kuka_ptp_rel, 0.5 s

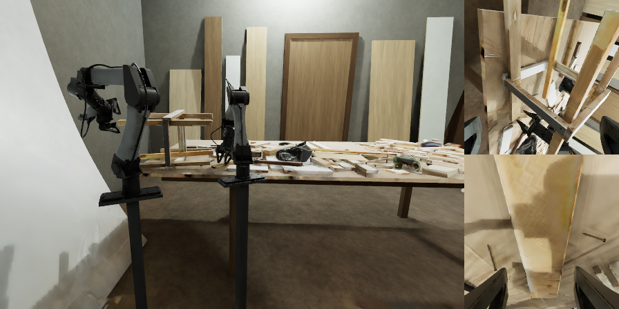R joints -14 110 69 -59 -18 54, 296 -254 25, -9 33 -94, -94 -34 -3, 57. L joints 39 65 68 -73 50 -42, 246 262 265, 65 -47 -60, 64 -10 76, 98. Camera -889 233 333, 89 -41 -20, -42 -91 1

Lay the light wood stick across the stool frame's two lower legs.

R: PTP_REL {A1 -0.05, A2 0.39, A3 0.36, A4 -0.40, A5 0.11, A6 -0.30}
R: GRIP(57.6)
L: GRIP(98.2)
